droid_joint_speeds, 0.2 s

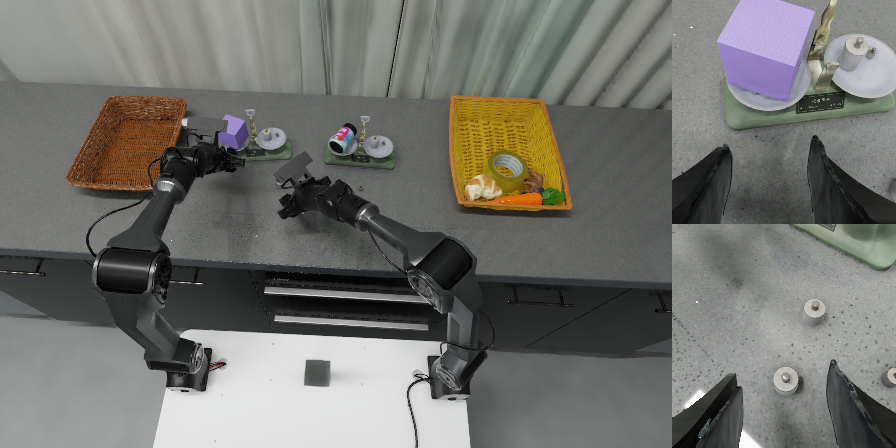R joints 44 110 -85 2 24 1, 377 81 70, 50 49 -72, 71 -71 1, 45. L joints -4 98 -76 -2 29 -1, 466 255 105, 70 -5 -71, -8 -100 -1, 46. Camera -174 -18 882, 51 -1 -86, 2 -100 2

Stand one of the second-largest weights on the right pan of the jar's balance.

[-0.02, 0.06, 0.02, 0.03, -0.09, -0.03, 0.53, 0.00, 0.00, 0.00, 0.00, 0.00, 0.00, 0.52]
